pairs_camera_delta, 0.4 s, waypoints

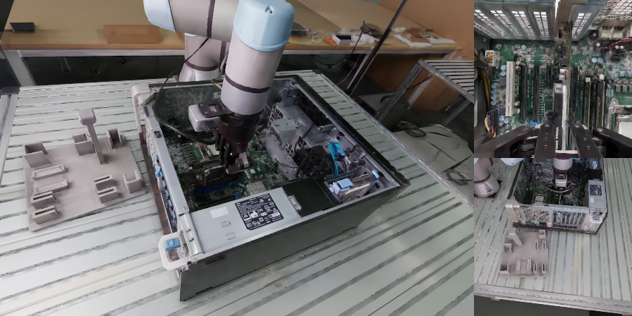R -25 27 528, -21 69 69, -43 -70 57, 16. Camera 491, 18 -67 -72

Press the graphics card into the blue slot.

position x=-1 y=+4 z=+3 rotation rx=-0.2 ry=+0.1 rz=-0.1 grip=-15
